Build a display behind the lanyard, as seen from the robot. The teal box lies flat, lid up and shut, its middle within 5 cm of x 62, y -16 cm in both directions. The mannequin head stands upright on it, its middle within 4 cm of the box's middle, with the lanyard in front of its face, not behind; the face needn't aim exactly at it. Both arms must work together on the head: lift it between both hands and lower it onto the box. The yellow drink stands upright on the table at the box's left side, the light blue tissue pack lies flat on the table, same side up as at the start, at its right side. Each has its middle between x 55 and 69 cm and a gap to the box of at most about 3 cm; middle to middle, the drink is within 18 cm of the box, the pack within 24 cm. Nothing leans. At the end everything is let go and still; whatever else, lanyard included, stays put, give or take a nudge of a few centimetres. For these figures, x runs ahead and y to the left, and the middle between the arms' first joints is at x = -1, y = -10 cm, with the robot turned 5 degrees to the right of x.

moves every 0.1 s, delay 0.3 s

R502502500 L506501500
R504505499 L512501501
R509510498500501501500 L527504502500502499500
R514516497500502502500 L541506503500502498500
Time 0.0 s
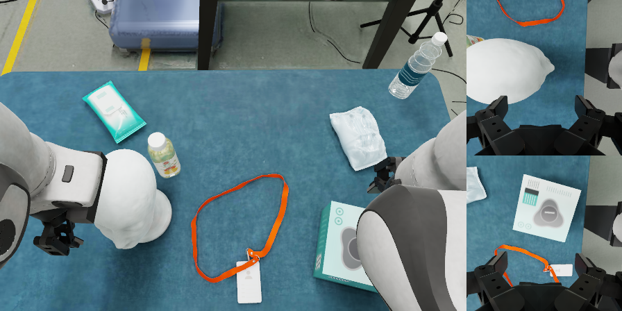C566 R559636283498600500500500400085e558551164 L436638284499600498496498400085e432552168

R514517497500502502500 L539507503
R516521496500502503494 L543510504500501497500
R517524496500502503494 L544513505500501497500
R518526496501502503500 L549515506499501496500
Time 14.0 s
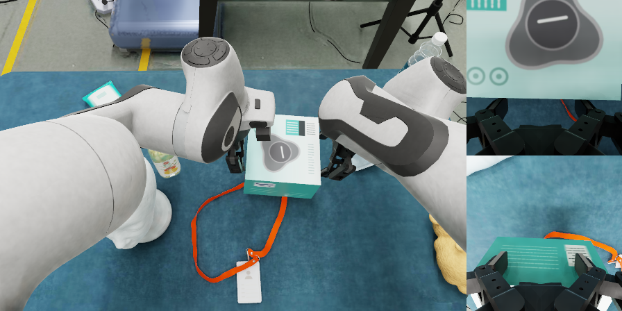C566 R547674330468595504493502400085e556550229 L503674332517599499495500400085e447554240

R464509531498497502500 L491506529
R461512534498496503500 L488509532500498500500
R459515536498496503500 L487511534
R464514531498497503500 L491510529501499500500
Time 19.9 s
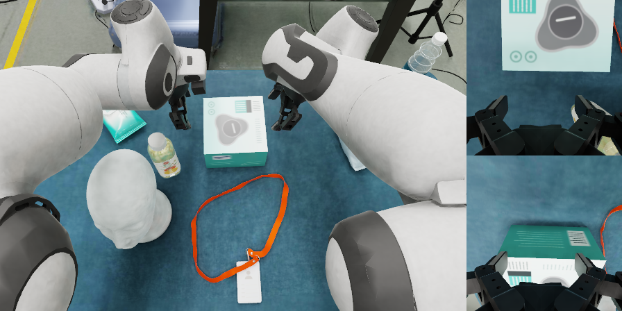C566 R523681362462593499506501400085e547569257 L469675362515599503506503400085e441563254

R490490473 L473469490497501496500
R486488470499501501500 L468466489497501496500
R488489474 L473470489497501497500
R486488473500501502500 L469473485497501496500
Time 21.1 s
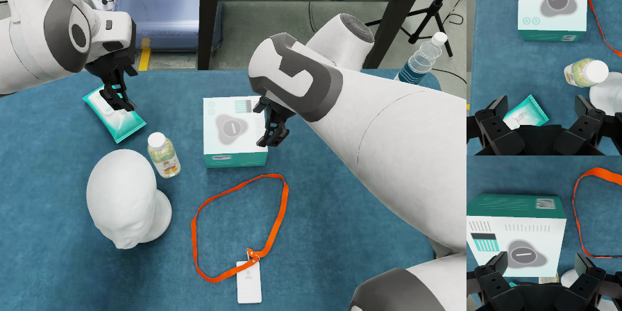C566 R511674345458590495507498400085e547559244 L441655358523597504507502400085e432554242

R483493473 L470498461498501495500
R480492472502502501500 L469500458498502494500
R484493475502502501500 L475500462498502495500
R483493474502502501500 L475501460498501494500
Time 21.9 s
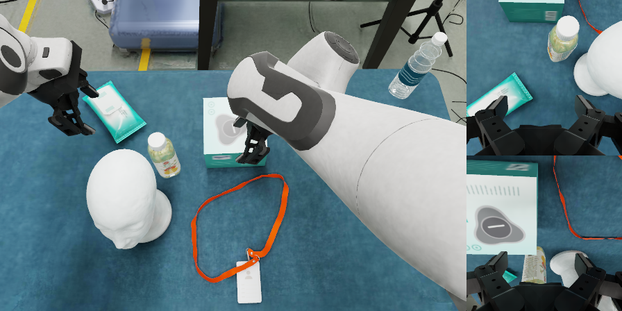C566 R499670333453588495507498400085e547554236 L422657343531595504507501400085e427550234

R481493472503502500500 L483503454499502493500
R479493470502502501500 L483504450499502492500
R483494474502502500500 L487503456499502493500
R482494472502502500500 L491502453499501492500
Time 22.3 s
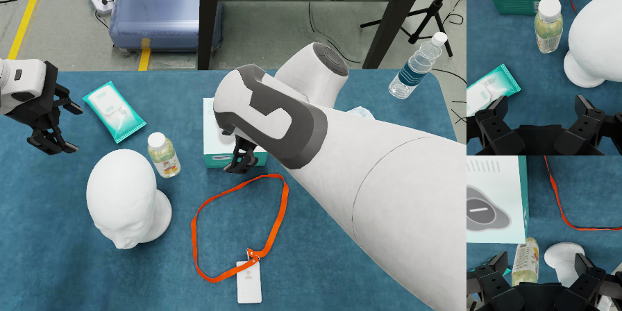C566 R492669327451587495507498400085e546552232 L413660334535594504507501400085e426549229

R481494471502502500500 L494501450499501492500
R478494469503502501500 L496501447499501491500
R482494473503502500500 L498499453500501492500
R485495474503502500500 L502497456500501492500
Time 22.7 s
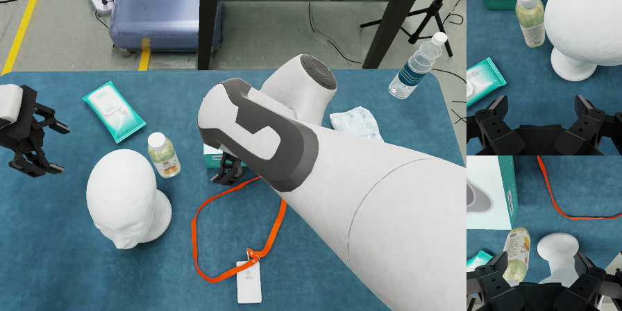C566 R485667320449586494507497400085e546550228 L408663323540591503507501400085e425547225

R488495477502502500500 L505495461500502493500
R490496480502502500500 L508494464500502493500
R492497482503502499500 L508494468500501494500
R494497485503502499500 L508494472500501494500
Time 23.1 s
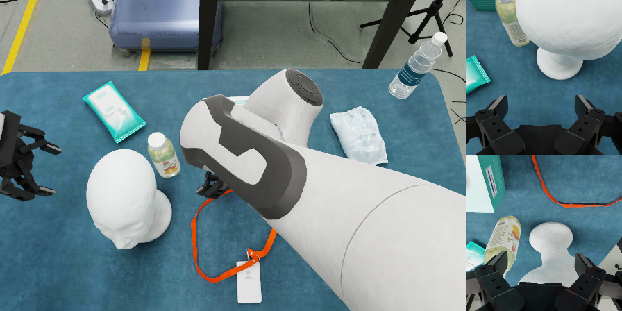C566 R478665313447585494507498400085e546549224 L405665312545589504507500400085e425546220

R496498487503502499500 L507494475500501495500
R497498488502502499500 L507494478499501495500
R498499489502502499500 L508494480499501495500
R498499490503502498500 L508493481499501495500
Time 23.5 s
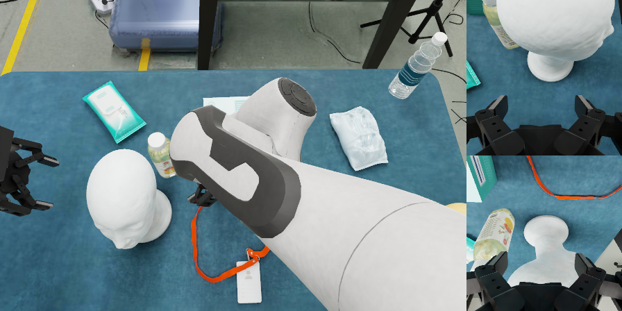C566 R475664309446584494507498400085e546548222 L406665306548588504507501400085e426545216

R498499490503502498500 L508493481500501495500
R498499491503502498500 L508493482500501495500
R500499492502502499500 L507493485500501496500
R502499494502502499500 L507494487500501497500
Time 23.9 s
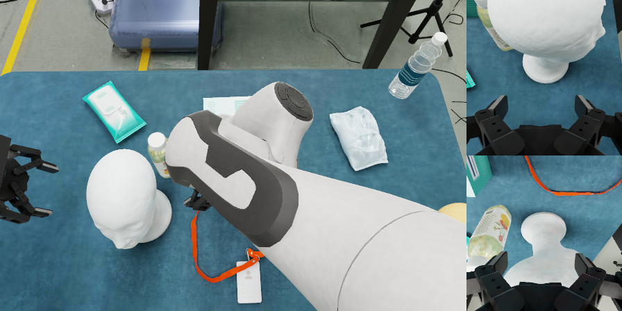C566 R473664307446584494507498400085e546548221 L406665303550587504507500400085e426545214

R504500495503502498500 L506494490499501497500
R504500496503501498500 L506494491499501497500
R504500496503501498500 L506494491499501497500
R503500496 L506494491499501497500
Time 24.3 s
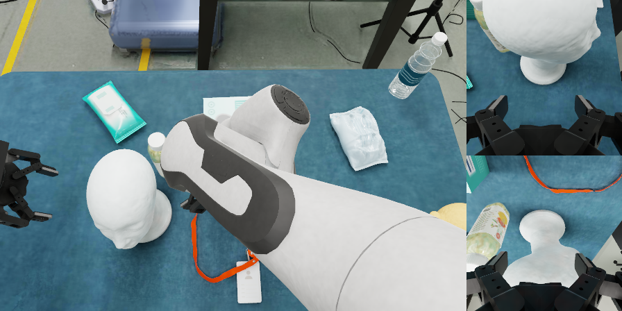C566 R472663306446584494507498400085e546547220 L407665301551586504507501400085e426545212

R503500496 L504495492
R502500498 L503496495
L502498497
hold
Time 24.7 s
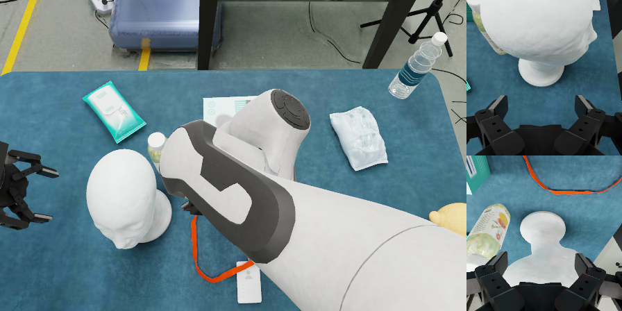C566 R473664305447585496506500400085e547547218 L408664300552585503507500400085e426545212

R501501502
R500501502
R500501502
R500501502
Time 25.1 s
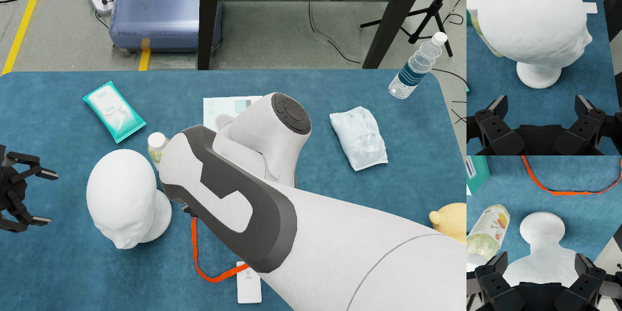C566 R473663305447585497506500400085e547547217 L408663299553585503506500400085e427544210

R500501502 L499501501
hold
hold
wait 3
R496504501 L502504501
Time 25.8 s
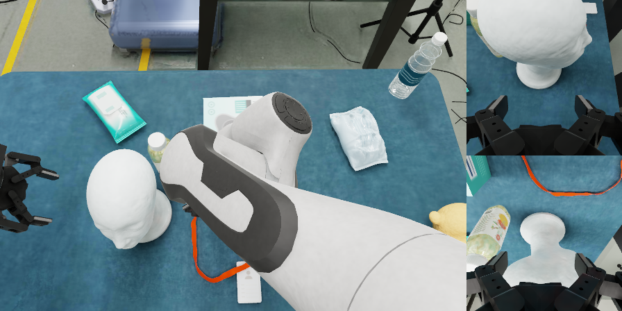C566 R474663305447585497506500400085e547547218 L408663299553585503506500400085e427544210

R493507501 L506507501
R485514501 L514515502
R478521502 L520523502
R471526502 L525530503
R466529502 L527534504
R467526503 L525531504
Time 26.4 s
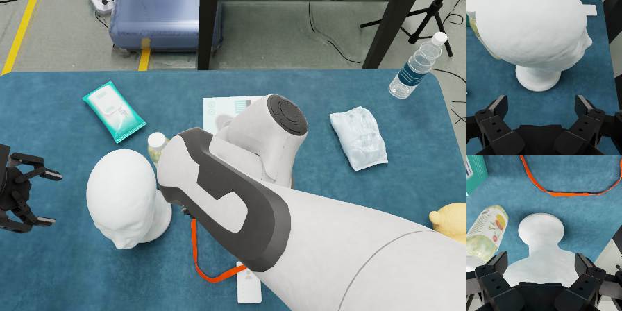C566 R472666304448586496507500400085e545548220 L411665299554584503507499400085e427544211

R470522504 L522526504
R474515505 L518518504
R477508505 L516512504
R479502504501501502491 L513507504501500502490
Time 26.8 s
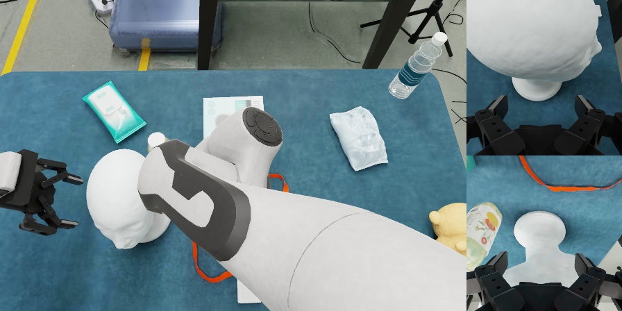C566 R464674303449586496507499400085e541550225 L420673299555584502506499400085e427545214

R481499504501501502491 L512503504501500502490
R484497503501502502484 L509501504501500502485
R486496502501502502491 L507500503501500502492
R490497502501502502491 L505499503501499502492
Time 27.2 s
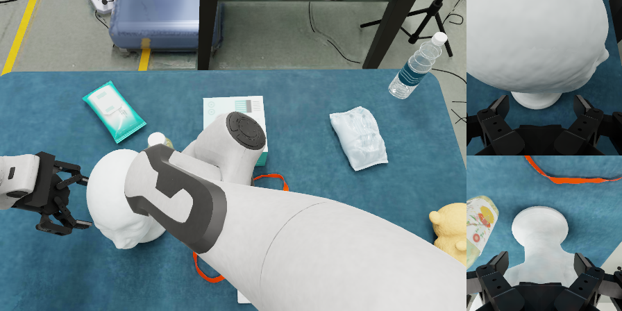C566 R459676303449586495507499400075e539552228 L424675299555584502506499400075e428545215

R491497502 L505499502
R491495501 L505496502
R491492501 L506494501
R491484501 L506487501
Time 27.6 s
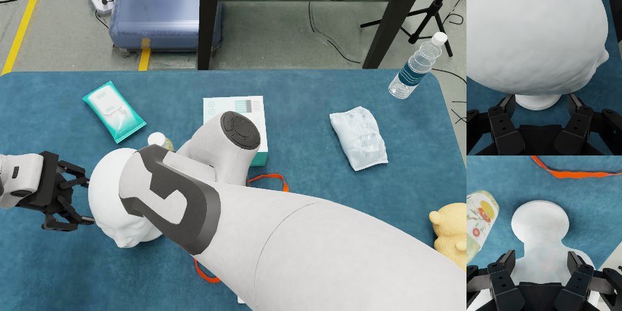C566 R458675304448586496507500400065e538552228 L425675300554584502506499400065e428545215

R491477501 L505480501
R492469501 L505473500
R493464499 L505469499
R494466497 L505471497
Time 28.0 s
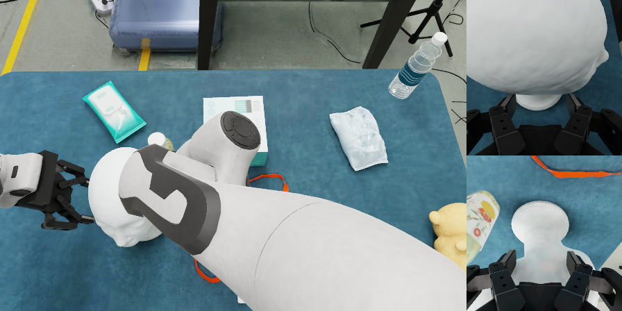C566 R458675304448586497506500400065e538551227 L424673301554584504506501400065e429545214

R495470496 L506475495
R495478495 L506483494497500500500
R495485494 L506489494497501500500
R495489494 L506493494496501500500
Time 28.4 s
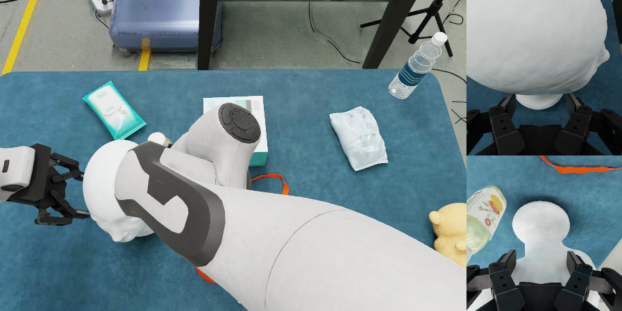C566 R457668306448586499505502400065e540550225 L424667302553585506507503400065e430544209

R496491494 L507495494496501500500
R496491494 L507495494496501500500
R496491495 L507495494496501499500
R496491496 L507495496
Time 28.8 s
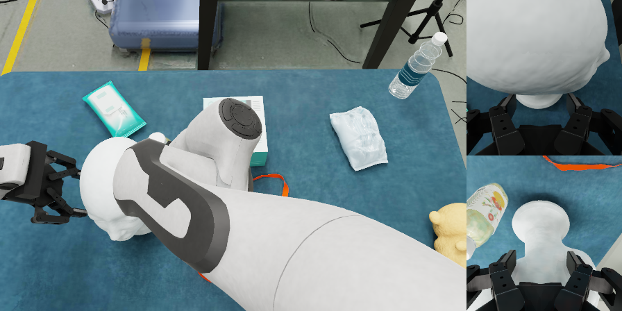C566 R457666305448585498505501400065e541549223 L424665302553585506507503400065e430544207

R496492497 L506496497
R495495498 L506498498
R496497498 L506499498
R496500498 L507500498
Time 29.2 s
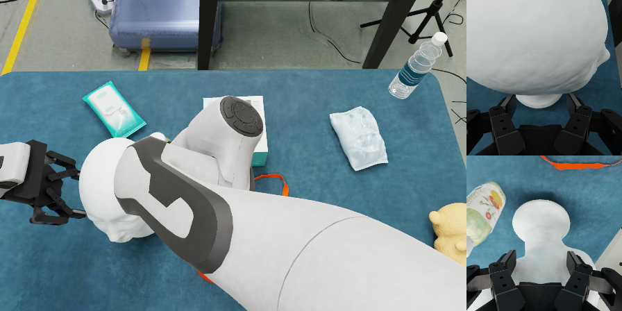C566 R457665305447585497506500400065e541549223 L424664301553585504507500400065e430544207

R496500499 L507500498
R496501499 L507500499
R496500499 L507500499
R496500499 L507500499
R496500499 L507500499
R496500499 L507500499
R496500499 L507500499
R496500499 L507500499
R496500499 L507500499
R499499498 L510499497
R501497496 L514497496
R508492493 L523492493
R514487490 L531487490
R523481487 L541482487
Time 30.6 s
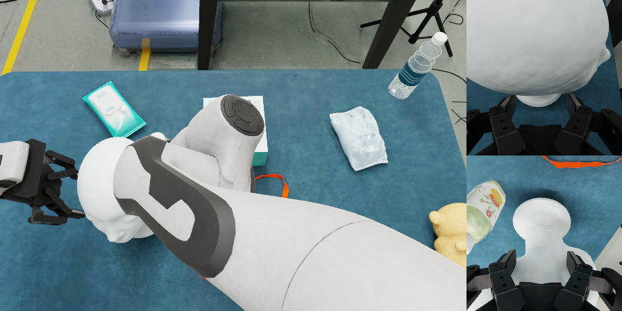C566 R458664304447585497506500400065e542549221 L424664301553585503506500400065e431544206

R529477484 L548478485
R523480486 L542483486
R526477487 L546481487
R529475489 L549480489
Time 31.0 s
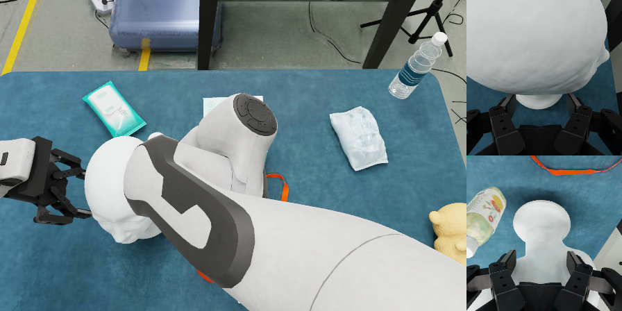C566 R464660303448585497505500400065e545547217 L431659299553585502506499400065e432544201

R534474494 L553478494
R537472498 L557476498
R527478499 L546482499
R525480504 L545483504
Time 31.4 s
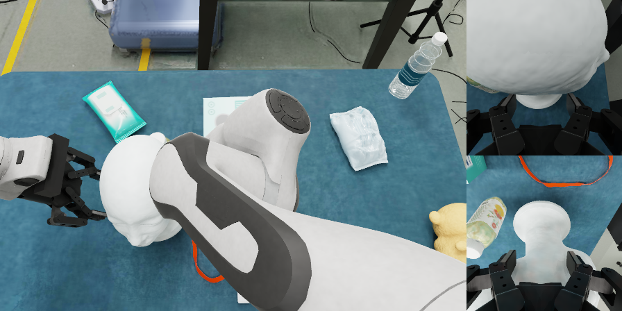C566 R474654301448585497505499400065e551545209 L441653297552586502506499400065e435544193

R525481508 L545482509
R519486509 L539486509
R521486516 L542484516
R523484522 L543483522
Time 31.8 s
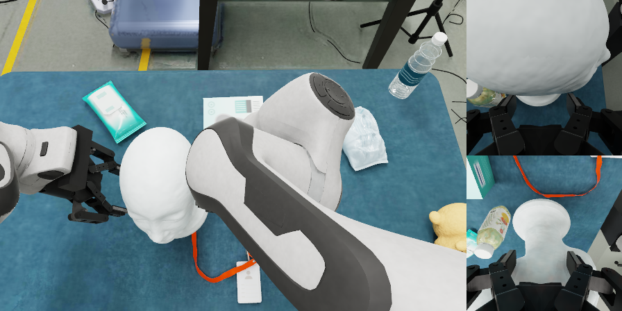C566 R485647302448585497505499400065e556544204 L451647298551586502506499400065e437545188

R516487521 L537486521
R517487528 L538487529
R518487533 L538490534
R513491530 L533495531
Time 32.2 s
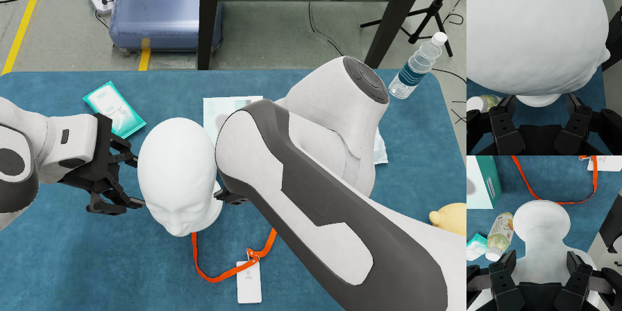C566 R494643305448585497504499400065e558544202 L460642301551586503506500400065e437545189

R513494537 L534496538
R514496543 L534498544
R509499538 L530499539
R510501544 L531501545
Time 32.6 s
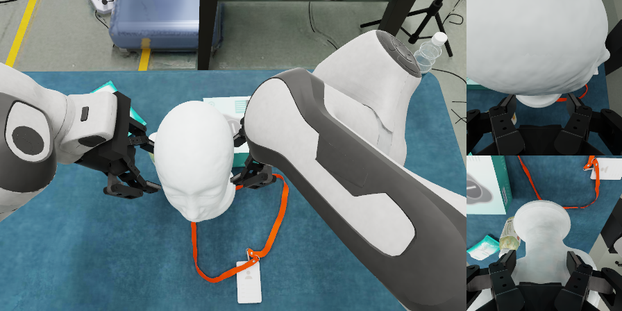C566 R500639311447585498503500400065e558544204 L467638307551586502506499400065e437544193

R510503548 L531502549
R506504542500497500500 L527503543
R507505546500497500500 L527504547
R507507550500497501500 L527506551
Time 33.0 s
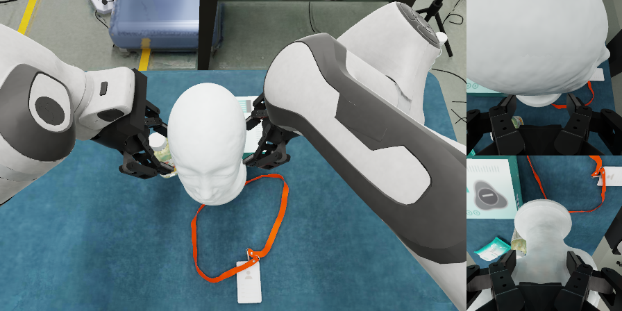C566 R506637320447585498503500400065e557544210 L472637316552586502506499400065e437544202

R503507543500497501500 L524506545
R504509548 L523508549
R504511551 L523510552
R501510544 L520509545
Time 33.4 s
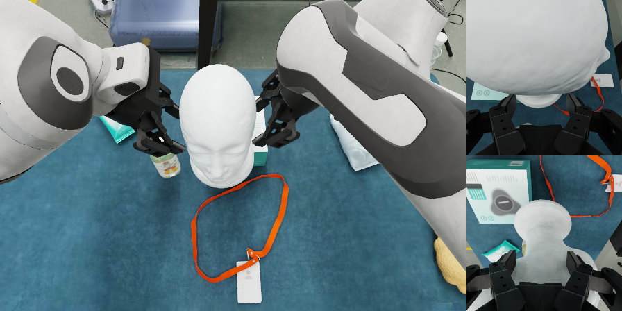C566 R510637330448585498504499400065e556546218 L476636326553585502506498400065e437544212

R502512546 L519511547
R501513544501497502500 L518512546
R501512543501498502500 L517512545
R499511535501498502500 L515511537
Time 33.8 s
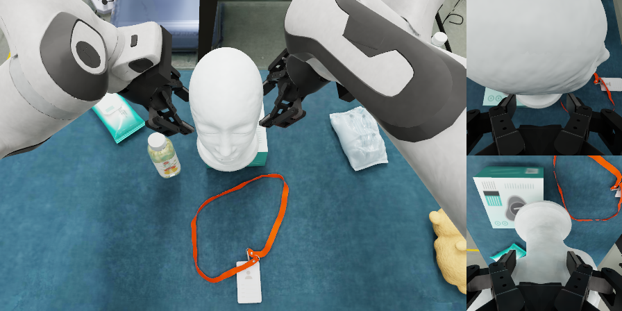C566 R513638340448586497504499400065e554549227 L479637336553585501506498400065e436546222

R498511532501498502500 L513511534
R496510528501497503500 L512510531
R496509526501497503500 L511509530503499500500
R496509525501498503500 L511508528503499500500
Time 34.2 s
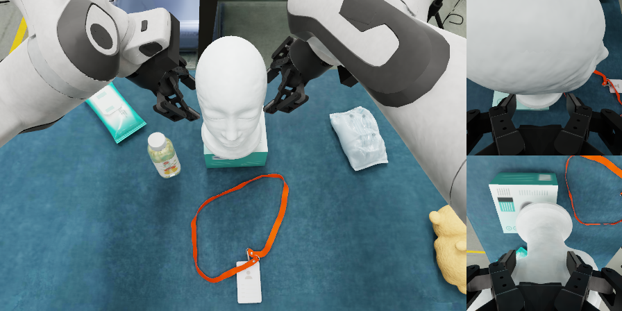C566 R515640348449586497504499400065e553552234 L481639343553585500505497400065e436548229

R496509523500498503500 L510508526503499500500
R496508520500498503500 L510507524503499500500
R496508519500498503500 L509507523503499499500
R496509519501498503500 L509508523503499499500
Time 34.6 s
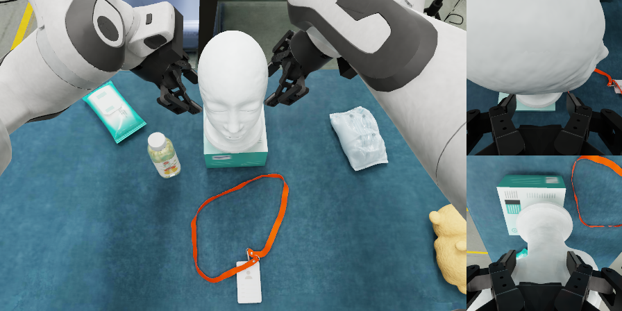C566 R516640352449586497504499400065e552554238 L482640347553585500505497400065e436550234

R496509519501498503500 L509508523503499499500
R495508516501498503500 L509507521503499499500
R495508514501498503500 L508507519503499500500
R495507511501498503500 L508506516503499500500
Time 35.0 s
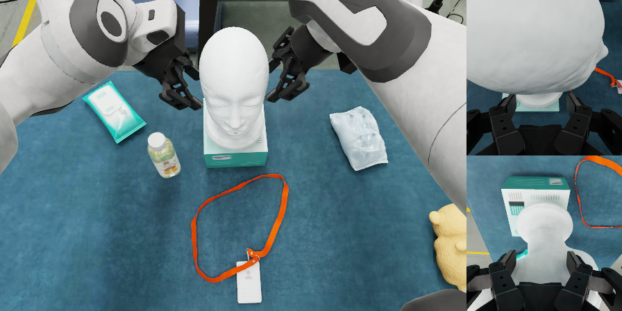C566 R516641355449586497504499400065e552555241 L482641350553585500505497400065e436551236

R494507510501498503500 L508505515503499500500
R494506509501498503500 L508505514503499499500
R494506509501498503500 L508505514503499499500
R494506508500499503500 L507505512
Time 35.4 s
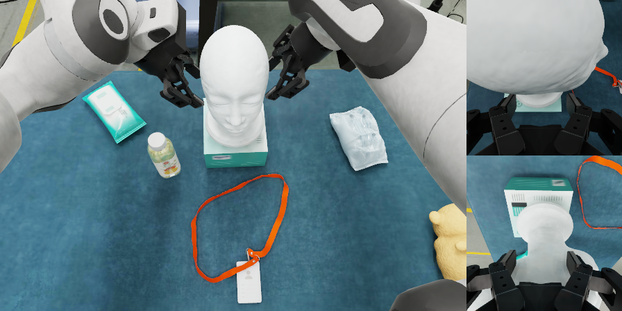C566 R516641356450586497504499400065e552556242 L482641351552585500505497400065e436552237

R494504506500499503500 L506504509
R494502503 L505501506
R493499501 L504499503
R493497499 L504498502
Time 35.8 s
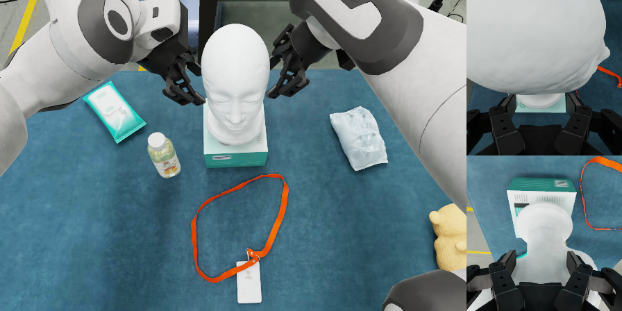C566 R517643358449586497505499400065e552557244 L483643354552585502506499400065e436552239

R493497498 L504498501
R493497498 L504498501
R493498498 L504499501
R492498498 L504499501
